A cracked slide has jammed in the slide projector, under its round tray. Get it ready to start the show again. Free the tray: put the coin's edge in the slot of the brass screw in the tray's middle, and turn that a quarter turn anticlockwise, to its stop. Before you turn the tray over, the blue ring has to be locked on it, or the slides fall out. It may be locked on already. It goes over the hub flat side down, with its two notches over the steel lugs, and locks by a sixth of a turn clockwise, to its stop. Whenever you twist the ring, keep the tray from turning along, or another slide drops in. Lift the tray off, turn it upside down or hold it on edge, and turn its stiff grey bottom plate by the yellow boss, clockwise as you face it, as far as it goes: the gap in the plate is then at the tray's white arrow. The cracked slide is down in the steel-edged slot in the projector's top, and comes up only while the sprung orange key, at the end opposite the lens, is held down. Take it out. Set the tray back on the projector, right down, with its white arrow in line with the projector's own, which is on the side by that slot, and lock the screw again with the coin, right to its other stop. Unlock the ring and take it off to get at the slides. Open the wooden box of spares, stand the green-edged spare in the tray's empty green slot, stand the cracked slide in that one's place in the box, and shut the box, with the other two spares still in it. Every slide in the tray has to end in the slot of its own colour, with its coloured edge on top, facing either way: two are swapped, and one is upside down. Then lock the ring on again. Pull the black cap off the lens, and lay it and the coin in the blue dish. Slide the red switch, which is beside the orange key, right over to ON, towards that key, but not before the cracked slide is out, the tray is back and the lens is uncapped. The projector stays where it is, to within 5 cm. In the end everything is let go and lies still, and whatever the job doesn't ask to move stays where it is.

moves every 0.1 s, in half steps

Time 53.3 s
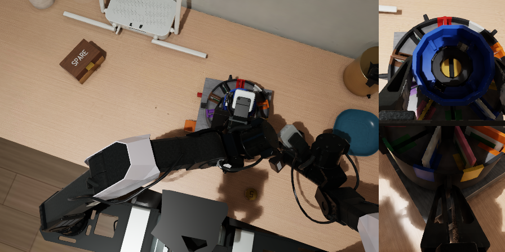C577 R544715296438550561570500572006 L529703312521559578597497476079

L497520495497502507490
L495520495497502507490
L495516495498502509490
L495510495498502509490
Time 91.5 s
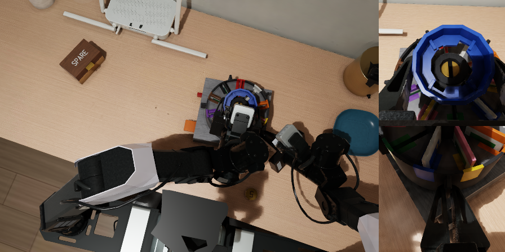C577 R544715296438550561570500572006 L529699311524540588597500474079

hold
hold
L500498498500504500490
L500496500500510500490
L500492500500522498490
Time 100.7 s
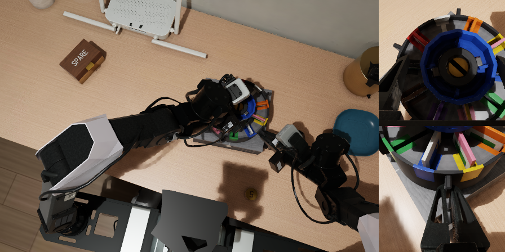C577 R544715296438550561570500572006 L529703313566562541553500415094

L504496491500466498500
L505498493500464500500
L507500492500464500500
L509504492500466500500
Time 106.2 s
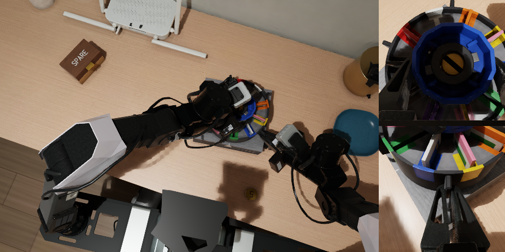C577 R544715296438550561570500572006 L530706311568565535546499411079

L498498502500536498490
L498500502500536500490
L498498502500534500490
L500498502500532500490
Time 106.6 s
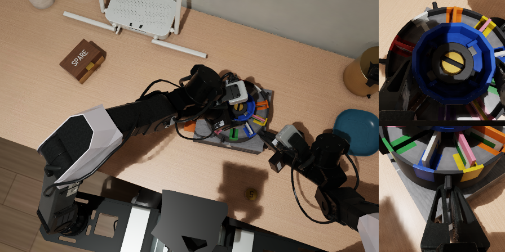C577 R543715295437550560569500572006 L530706311575564516522500402079

L501500504500518500490
R504502501 L500502502498506500490
hold
hold
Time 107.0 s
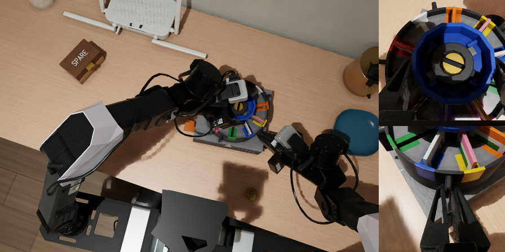C577 R543715295437550559569501573006 L530706311575565513517499401079

R503498503
hold
hold
hold
R502500502500500498523
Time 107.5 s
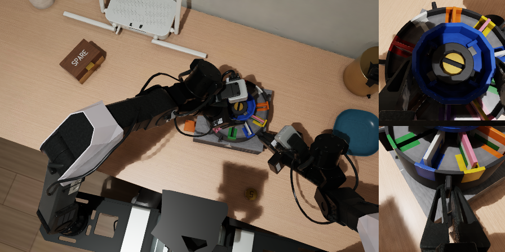C577 R543715295437550560569500573009 L530706311576564512516499401079

R502500502500500498523
R500500500500500500516
R497502497
R497502497
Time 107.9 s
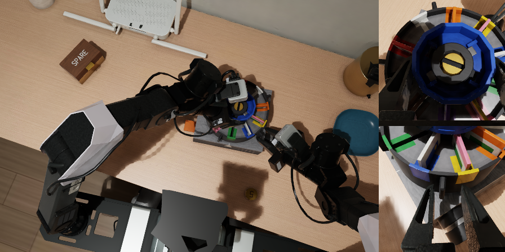C577 R543714296438550560569499572028 L530706311576564511516499401079

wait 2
R501498496
R505494495
R517484482
R529474471
R535460464510500498500 L500496500
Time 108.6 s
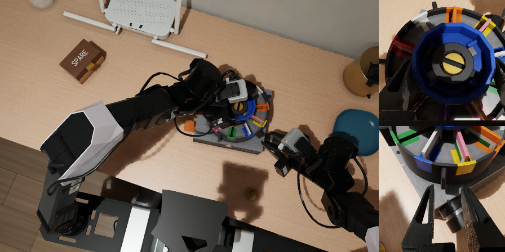C577 R547711292437550560568498573028 L530706311576564512516499401079

R538454457514500497500 L500490500
R533458462512500497500 L500488500
R533454464515498495500 L500478500
R535450464521496493500 L500466500
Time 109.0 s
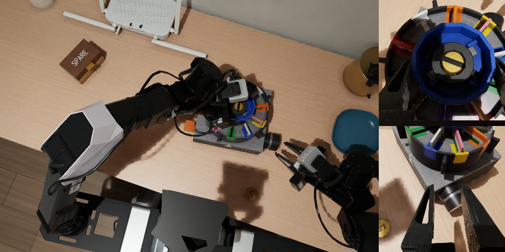C577 R553703283437546563566489574028 L530706311574566511516498401079

R537442463523498493500 L502456502
R542428468529498492500 L503432503503500495490
R547414471534496488500 L503412503505500493490
R549408489538496488500 L503400503505500493490
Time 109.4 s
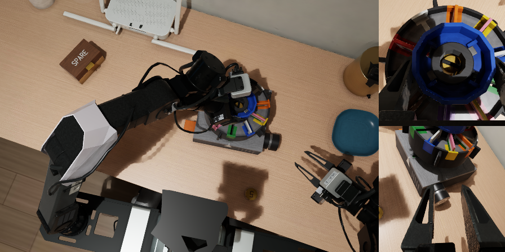C577 R561689277436536568561469573028 L529697311573568510516498401079

R548406504538498488500 L505400503504500491490
R541418520532498489500 L510416500501500487490
R533428530528498490500 L512440499495500487490
R525444529523498493500 L512458497494500489490
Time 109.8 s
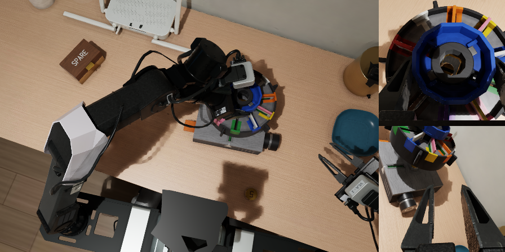C577 R567675279436526573556450567028 L530686311575566510517495402079

R522448536521498493500 L514464499489498486490
R519444543523496491500 L518464498481498480490
R516452537519496494500 L516466499484498481490
R509478521510498498500 L517466504481496480490
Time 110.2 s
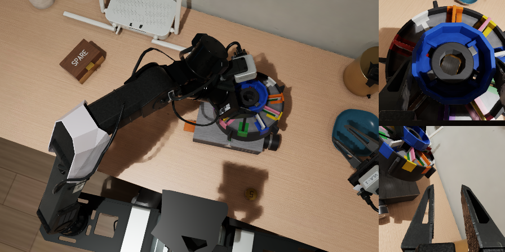C577 R570664286436518574551438559028 L533683309580560502518479404079

R503494505 L521462502476496473490
R502500502 L523460503473496471490
L518464500472496473490
L518464500471496471490
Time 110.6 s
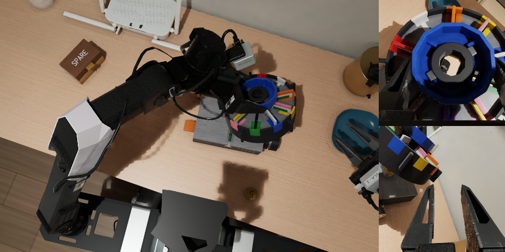C577 R571664287436517574551437559028 L537679309589546493517455412079

L518466500471496471490
L518464498473496471490
L518462498473496471490
L518462496473496471490
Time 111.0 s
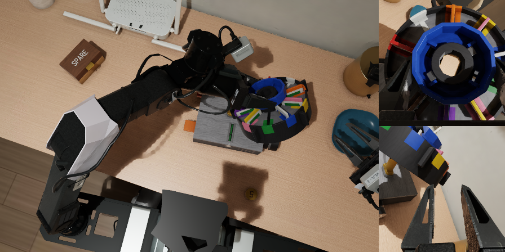C577 R571664287436517574551437559028 L542676309595529489512433427079

L516464497473496471490
L515466495473498471490
L515468495473498471490
L518472496474496473490
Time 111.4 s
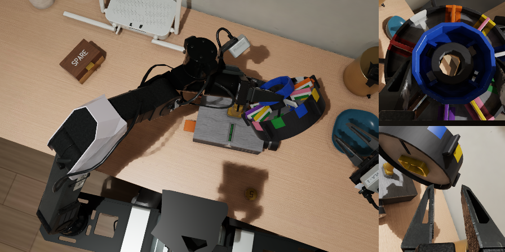C577 R571664287436517574551438559028 L545673310599510489502417445079

L517476494472496473490
L521478491472498473490
L521480491473498471490
L521482491473496471490
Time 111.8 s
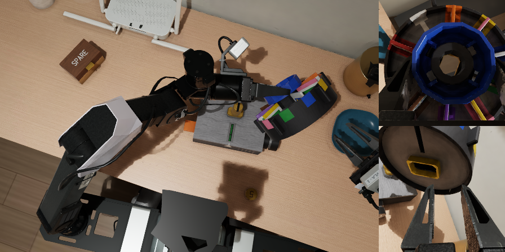C577 R571664287436517574551438559028 L549671309599492492489407466079

L519486492474496475490
L512486491486500483490
L510484492488500484490
L509480494481496480490
